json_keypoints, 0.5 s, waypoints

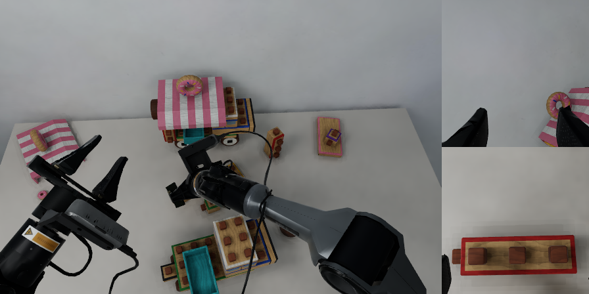R 377 64 76, 45 26 -85, 46 -89 -2, 90. L 286 175 369, 85 -52 8, -31 -61 -72, 45. Camera 14 15 800, 54 -3 -84, -5 -100 0
{"right": {"points": [322.2, 33.0, 178.2, 351.3, 112.6, 77.0, 401.8, 14.7, 74.4]}, "left": {"points": [184.6, 237.7, 359.3, 276.1, 154.9, 345.2, 296.4, 194.6, 392.1]}}

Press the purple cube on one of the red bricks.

{"right": {"points": [322.3, 27.3, 187.1, 350.5, 105.0, 83.9, 401.8, 6.4, 83.5]}, "left": {"points": [188.3, 239.0, 367.9, 280.1, 156.4, 352.9, 300.7, 196.7, 400.4]}}
